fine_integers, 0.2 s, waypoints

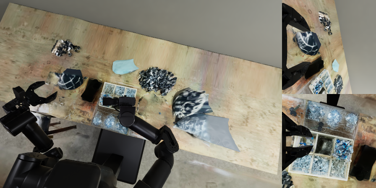R 387 -22 59, -4 14 -99, 97 23 0, 30. L 380 438 159, 76 -31 -58, -39 -92 -2, 103. Camera 327 -162 1086, 16 5 -99, 26 -97 0
38670,-2243,5908,-18759,-23701,-1345,2987,38042,43823,15917,25984,-5332,13463,10300

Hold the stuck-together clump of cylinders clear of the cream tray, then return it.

38566,-2874,5792,-18792,-23707,-1344,2911,38042,43824,15917,25984,-5332,13463,10300
